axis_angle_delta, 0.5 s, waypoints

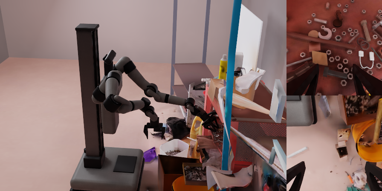R 310 -186 46, 3 -2 -100, 100 0 3, 89. L 712 19 19, 72 -30 -63, -39 -92 -1, 50. Camera 473 -2130 1273, -11 90 -43, 99 12 0

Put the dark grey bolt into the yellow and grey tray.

left position: -0.1 0.4 -0.5; rotation: 0.24 0.90 0.36 1.0; gripper: 5.0
